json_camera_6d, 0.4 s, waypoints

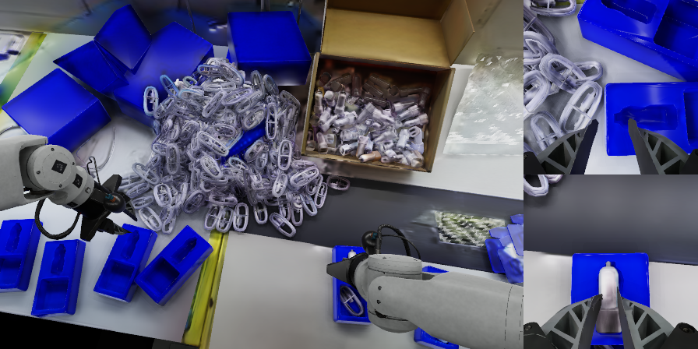R 205 198 784, 2 10 99, 100 7 -3, 18. L -301 114 815, 33 50 80, -26 86 -43, 35. Camera 838, 0 -45 -90
{"right": {"position": [0.205, 0.198, 0.784], "rotation": [0.074, -0.992, 0.101, 0.997, 0.072, -0.031], "gripper": 0.018}, "left": {"position": [-0.301, 0.114, 0.815], "rotation": [0.908, 0.060, -0.416, -0.256, 0.864, -0.434], "gripper": 0.035}}

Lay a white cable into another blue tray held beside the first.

{"right": {"position": [0.205, 0.199, 0.785], "rotation": [0.064, -0.992, 0.109, 0.998, 0.061, -0.033], "gripper": 0.033}, "left": {"position": [-0.300, 0.114, 0.815], "rotation": [0.908, 0.061, -0.415, -0.256, 0.864, -0.434], "gripper": 0.036}}
